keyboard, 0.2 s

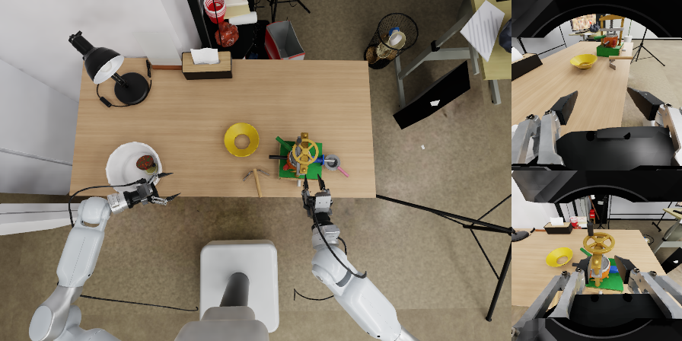R 196 858 87, -5 44 89, 100 1 6, 44. L -322 1008 77, 85 37 37, 39 0 -92, 89. Camera 1127, 0 99 13, 100 0 0

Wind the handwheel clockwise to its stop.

R> d2 s4
